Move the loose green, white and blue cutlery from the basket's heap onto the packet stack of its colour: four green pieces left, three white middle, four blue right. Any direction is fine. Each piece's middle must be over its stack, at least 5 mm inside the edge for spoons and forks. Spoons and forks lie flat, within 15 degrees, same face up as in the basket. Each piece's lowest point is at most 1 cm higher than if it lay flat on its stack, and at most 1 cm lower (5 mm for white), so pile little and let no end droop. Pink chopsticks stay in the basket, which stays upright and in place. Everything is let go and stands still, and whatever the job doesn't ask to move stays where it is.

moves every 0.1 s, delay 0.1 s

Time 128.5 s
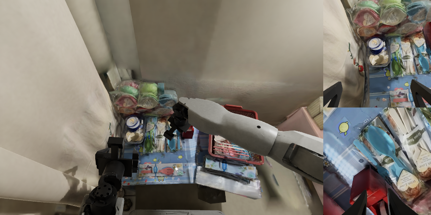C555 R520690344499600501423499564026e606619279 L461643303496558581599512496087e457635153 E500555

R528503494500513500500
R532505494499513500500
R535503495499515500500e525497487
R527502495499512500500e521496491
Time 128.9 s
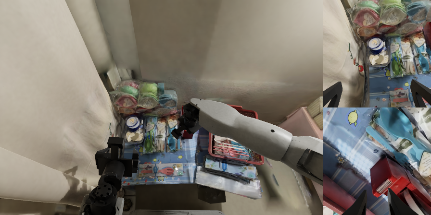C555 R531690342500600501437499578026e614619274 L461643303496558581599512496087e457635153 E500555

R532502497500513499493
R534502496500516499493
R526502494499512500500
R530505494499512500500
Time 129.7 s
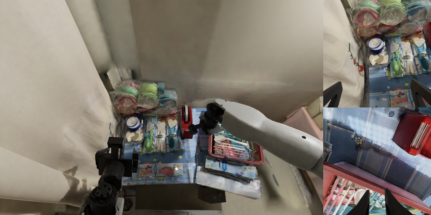C555 R555690340500600501470500595019e629617263 L461643303496558581599512496087e457635153 E500555

R526502495500512500500
R531504493499512499500
R534503494499516500500
R527503494499513500500
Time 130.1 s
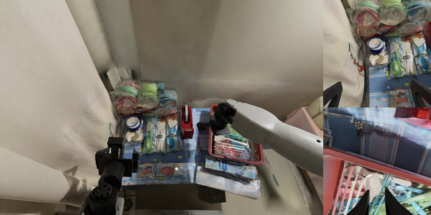C555 R565690339500600501488499599019e634615258 L461643303496558581599512496087e457635153 E500555

R531505493499513499500
R533504494499515500500
R526503494499512500500
R530506493499513499500e508505480
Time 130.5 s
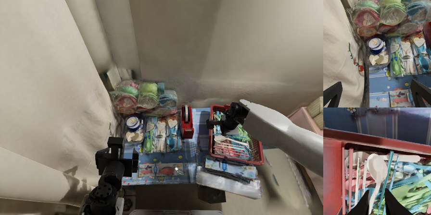C555 R577690338500600501508499600019e639615252 L461643303496558581599512496087e457635153 E500555

R533506495500516500500e507507477
R526509491499513500500
R519520488497509499500
R516523493498508500500
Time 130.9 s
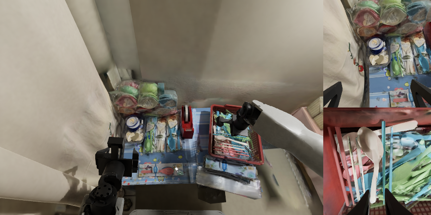C555 R588691337500600502525498597019e642615245 L461643303496558581599512496087e457635153 E500555

R516522497500507500500
R508515496499504500500e494512490
R501515495e491514492
R496516497
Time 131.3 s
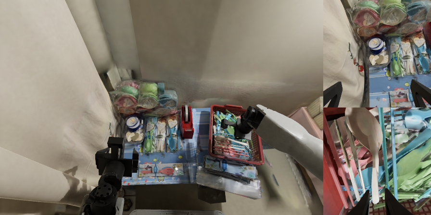C555 R594697337501600501532498595019e641618242 L461643303496558581599512496087e457635153 E500555

R495518495
R498514497500501501500
R499509498
R498509497
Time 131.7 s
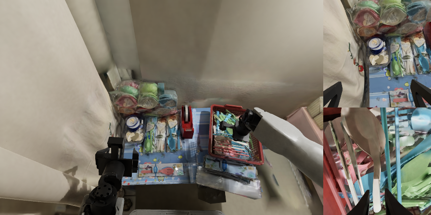C555 R593702336501600501533499594019e638621241 L461643303496558581599512496087e457635153 E500555

R498509499
R498508499e491511497
R497508499e491512496
R496510497
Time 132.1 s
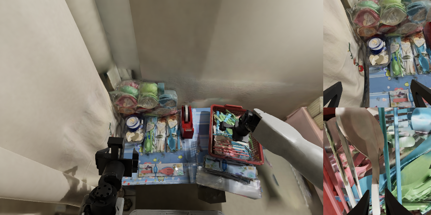C555 R594703337501600502533497594019e637622240 L461643303496558581599512496087e457635153 E500555

R495509495
R497505497
R499502499
R499502499
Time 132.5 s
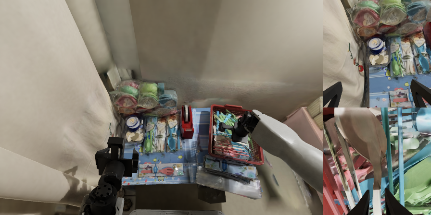C555 R593705336501600501533498594019e636624240 L461643303496558581599512496087e457635153 E500555

R499502499
R499502499
R499502499
R499502499
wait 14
R499503501
R498506502
R498507502
R500506502
R500506501
R501507501e492509497
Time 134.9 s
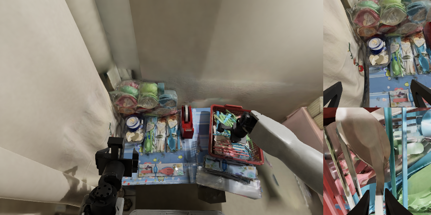C555 R592707336500600500534500594019e634625240 L461643303496558581599512496087e457635153 E500555

R501506502e492510497
R499506499
R498505497499500500491
R501503499499500500491
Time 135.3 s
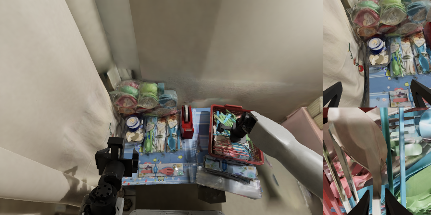C555 R592708337500600501534498594017e632627239 L461643303496558581599512496087e457635153 E500555

R501503500500500500485
R501503501500500500488e495507497
R501502501500500500490e495507497
R498504498500500500490
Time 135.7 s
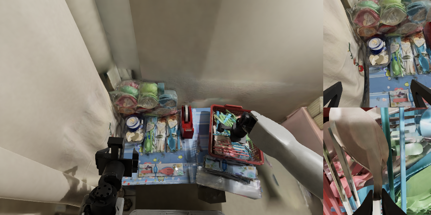C555 R593708337500600501534499594011e632628239 L461643303496558581599512496087e457635153 E500555

R498503498500499500490
R500502499
R500502499
R500502499
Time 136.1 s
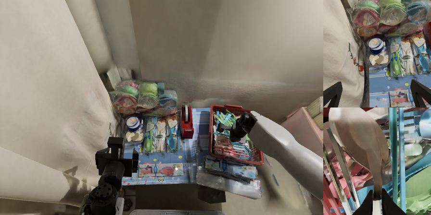C555 R593708337500600501533499594011e631628238 L461643303496558581599512496087e457635153 E500555

R500502499
R500502499
hold
R500502500
hold
hold
R500502500
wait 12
R500494500
R500486500
R498472500499499500490
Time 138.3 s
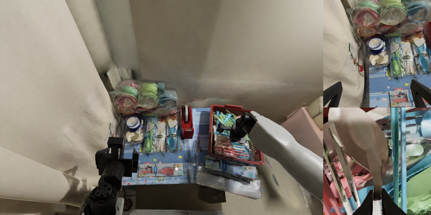C555 R592708336500600501533499594011e631628238 L461643303496558581599512496087e457635153 E500555

R497461504501498499490
R487460508502491499490e507493509
R475459514503485499490e500495516
R465473513502483500490
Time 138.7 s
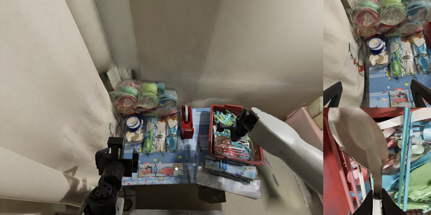C555 R589697334502600498525502597011e634625240 L461643303496558581599512496087e457635153 E500555

R458484511502482501490
R472492510502488501490
R474493510501488501490
R470496508501485500490
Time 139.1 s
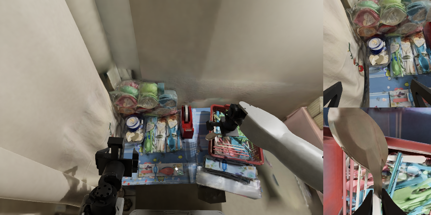C555 R575692337500600499503501600011e630625246 L461643303496558581599512496087e457635153 E500555

R476496507501489500490
R473493512502489501490
R469494510501485501490e491497522
R478495509501489500490e495495519
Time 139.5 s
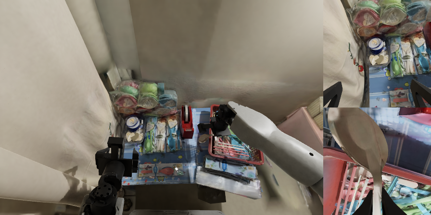C555 R564693338501600499484502599011e626626251 L461643303496558581599512496087e457635153 E500555

R475492512502489501490
R471492514503485501490
R477495510502489500490
R471495508501489501490
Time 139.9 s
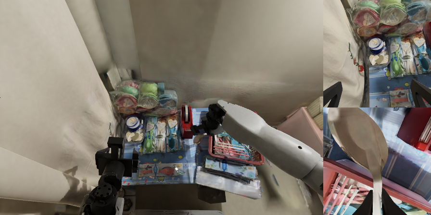C555 R554692340500600499466501594011e623625258 L461643303496558581599512496087e457635153 E500555

R468496509501485500490e486496522
R477496509501489500490e491494520
R474492513502489501490
R470492514502485501490
